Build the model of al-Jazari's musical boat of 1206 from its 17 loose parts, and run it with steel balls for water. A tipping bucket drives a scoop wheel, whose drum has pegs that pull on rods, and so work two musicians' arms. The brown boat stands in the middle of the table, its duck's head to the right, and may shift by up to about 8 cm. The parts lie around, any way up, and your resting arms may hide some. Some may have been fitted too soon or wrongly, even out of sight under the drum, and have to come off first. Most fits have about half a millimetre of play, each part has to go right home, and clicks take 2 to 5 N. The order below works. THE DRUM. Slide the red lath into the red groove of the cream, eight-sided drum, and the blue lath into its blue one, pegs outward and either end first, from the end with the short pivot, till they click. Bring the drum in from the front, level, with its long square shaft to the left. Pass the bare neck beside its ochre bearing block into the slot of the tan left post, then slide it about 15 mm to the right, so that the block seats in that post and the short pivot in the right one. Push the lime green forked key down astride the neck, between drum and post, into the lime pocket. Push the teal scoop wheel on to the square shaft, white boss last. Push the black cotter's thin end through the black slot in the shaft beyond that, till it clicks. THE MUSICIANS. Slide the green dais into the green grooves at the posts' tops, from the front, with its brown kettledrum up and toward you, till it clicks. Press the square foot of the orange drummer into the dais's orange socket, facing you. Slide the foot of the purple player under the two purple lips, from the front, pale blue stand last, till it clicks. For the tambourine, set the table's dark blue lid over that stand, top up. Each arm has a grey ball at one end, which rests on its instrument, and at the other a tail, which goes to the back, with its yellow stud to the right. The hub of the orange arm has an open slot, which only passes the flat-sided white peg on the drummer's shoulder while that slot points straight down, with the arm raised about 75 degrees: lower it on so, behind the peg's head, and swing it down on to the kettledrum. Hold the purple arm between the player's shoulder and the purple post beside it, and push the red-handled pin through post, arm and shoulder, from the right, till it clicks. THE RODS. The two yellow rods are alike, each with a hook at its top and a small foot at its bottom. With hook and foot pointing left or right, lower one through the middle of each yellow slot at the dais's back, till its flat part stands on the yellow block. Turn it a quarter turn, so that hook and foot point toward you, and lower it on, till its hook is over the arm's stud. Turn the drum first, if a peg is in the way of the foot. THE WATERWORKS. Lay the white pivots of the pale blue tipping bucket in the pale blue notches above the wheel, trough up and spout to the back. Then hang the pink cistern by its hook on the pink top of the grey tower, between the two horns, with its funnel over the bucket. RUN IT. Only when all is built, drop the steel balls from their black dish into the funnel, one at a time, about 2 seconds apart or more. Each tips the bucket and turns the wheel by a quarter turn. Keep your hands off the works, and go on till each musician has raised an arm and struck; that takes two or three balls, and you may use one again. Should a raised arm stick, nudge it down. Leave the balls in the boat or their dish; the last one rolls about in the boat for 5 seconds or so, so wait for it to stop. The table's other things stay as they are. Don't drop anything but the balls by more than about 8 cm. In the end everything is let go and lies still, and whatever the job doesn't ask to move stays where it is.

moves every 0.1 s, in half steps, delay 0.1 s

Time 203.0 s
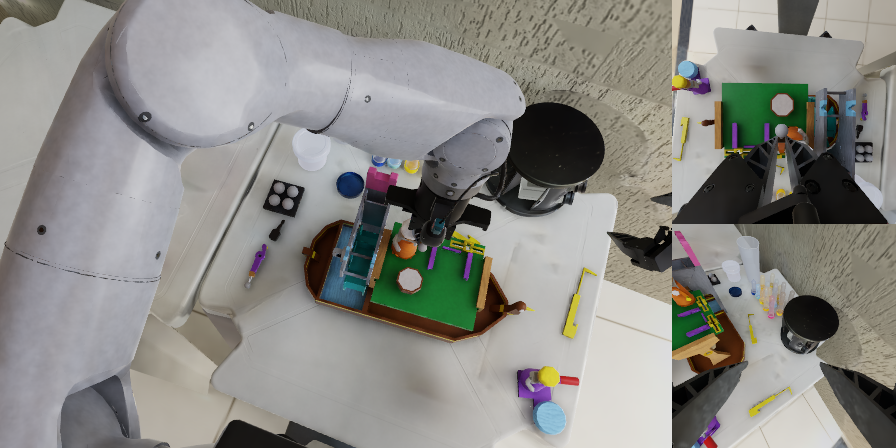C567 R604650316477579557582484556082e607586203 L530664312495598482404500529008e470560305

L495502497519502493493
L495502495521500494493
L495504495523500494493
L495504495523502494493
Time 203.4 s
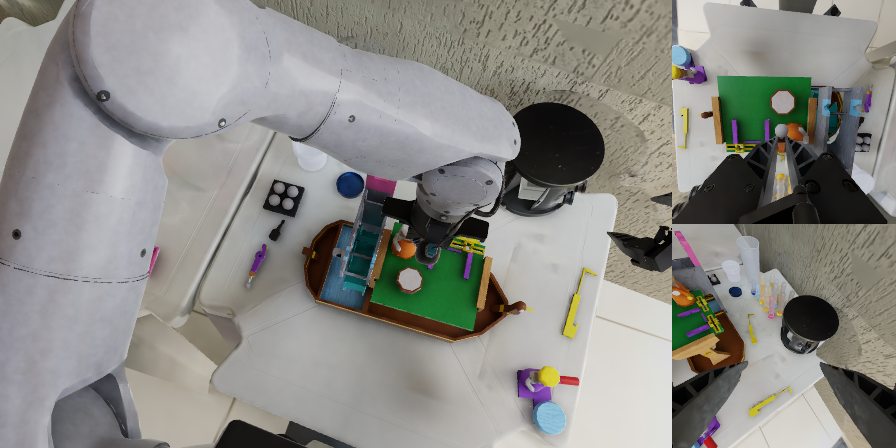C567 R604650316477579557582484556082e607586203 L530664311501600499404501529008e468554303

L495504495523500494493
L495504495523500494493
L495504495521502494493
L495506495521502494493
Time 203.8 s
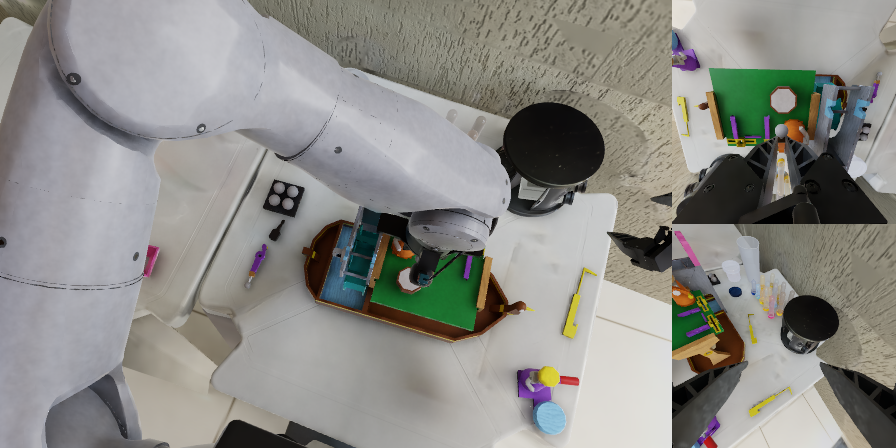C567 R604650316477579557582484556082e607586203 L530665311506599515404502529008e468550301

L495506495523500494493
L495506495523500494493
L495506495522502496493
L495506495522502496493
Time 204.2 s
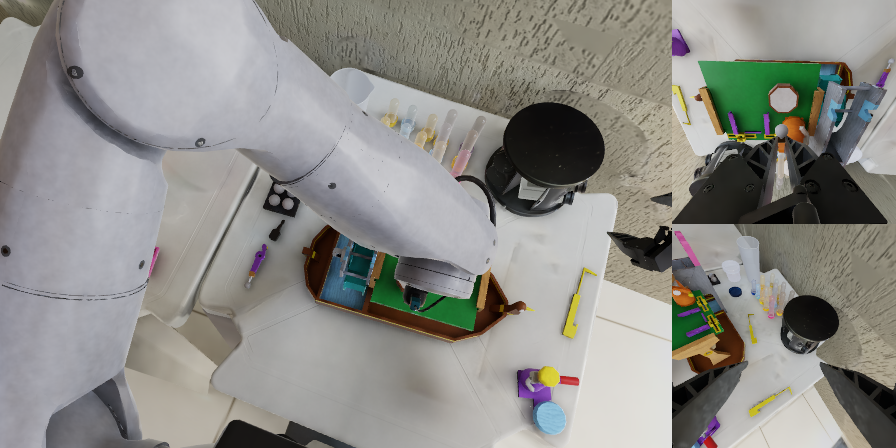C567 R604650316477579557582484556082e607586203 L530666310511595530404502529008e470548299

L495506495523502494493
L495508495523502494493
L497508495521500494493
L498508492521500494493
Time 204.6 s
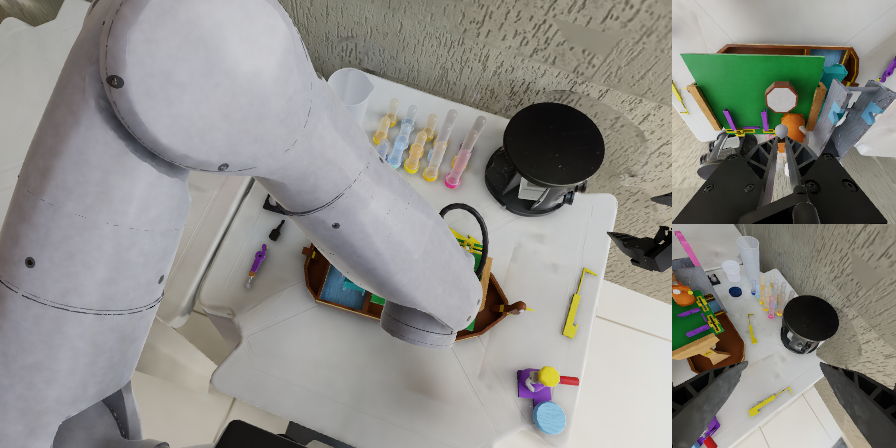C567 R604650316477579557582484556082e607586203 L529667310516587547404502529008e477549296

L498508494521502494493
L498510494521502494493
L498508494517502495493
L498508494514502498493
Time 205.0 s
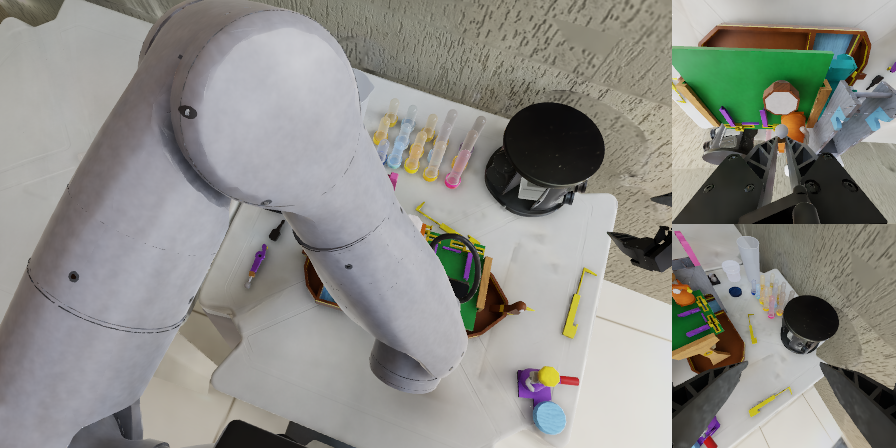C567 R604650316477579557582484556082e607586203 L529669309520577560404502529008e484552293

L499504496508500500493e509518502
L499504496e498512509
hold
hold
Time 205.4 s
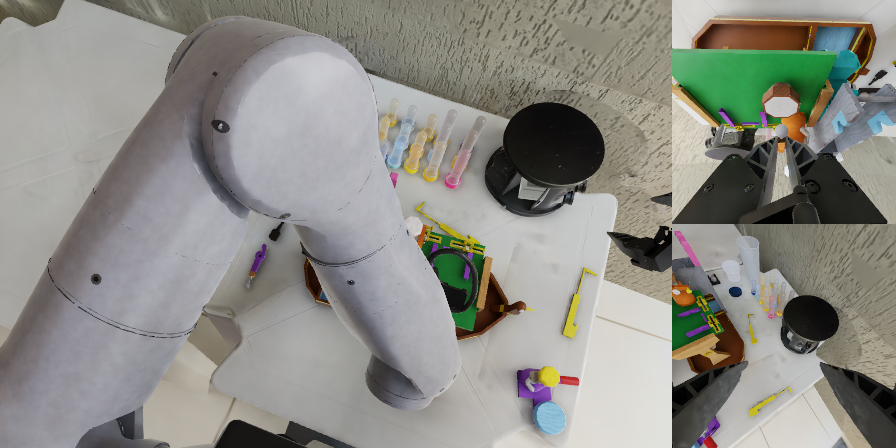C567 R604650316477579557582484556082e607586203 L529669309521574564405501530008e486555293

hold
L500500500500500500514
L501500502500500500509
L497484488500500500505
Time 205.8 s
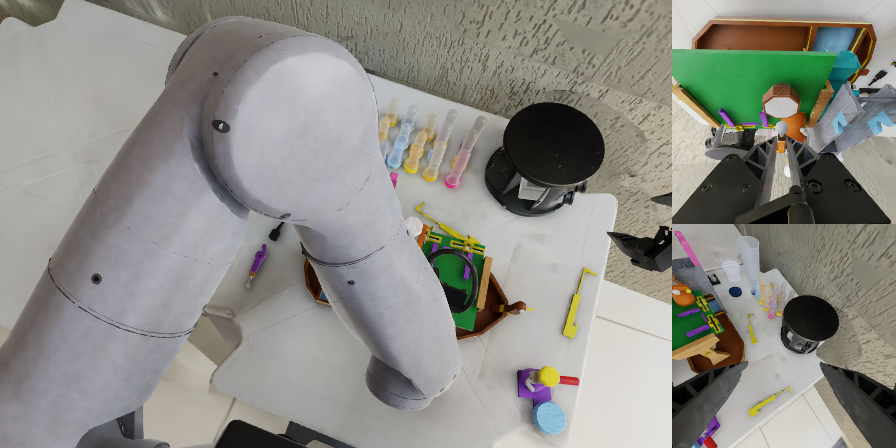C567 R604650316477579557582484556082e607586203 L529669309521574564405501530013e486555293

L493470475
L494460469
L492460471e485476498
R492516475497506503500 L498472484493494496500e471490516
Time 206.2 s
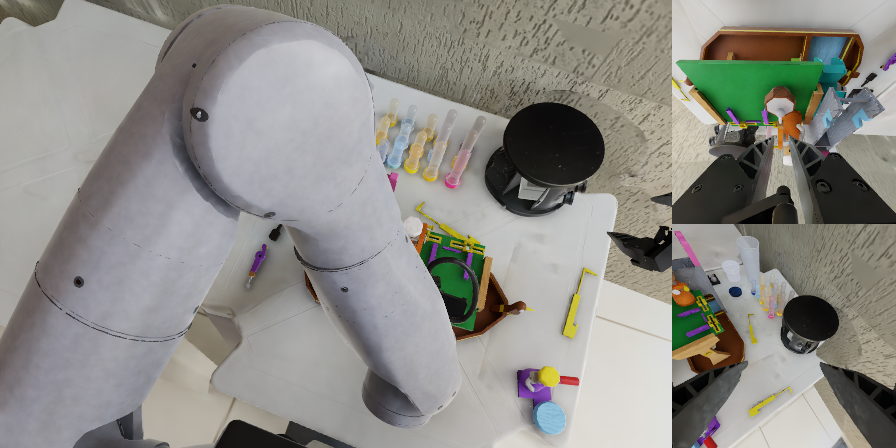C567 R604650316477579557582484556082e607586203 L527665305520574564405501530016e485552292

R484532453493514506500 L502486493485488491500
R481542435491516506500 L501492498483484490500
R490528453495510503500 L501496498488490493500
R488530454493510504489 L502496501488490493540
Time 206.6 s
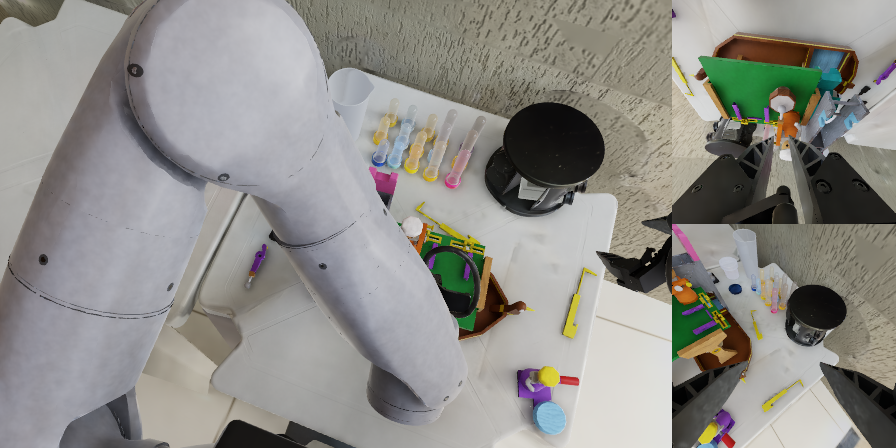C567 R601655309479580557586487550082e606586198 L526662303519578560403507523016e479551296

R482536447491516504489 L502494501485486491540
R477544436487516507493 L503490503483484490540
R484528455491510504500 L504492501488490493533
R487530458490512503500 L503492505490490492520
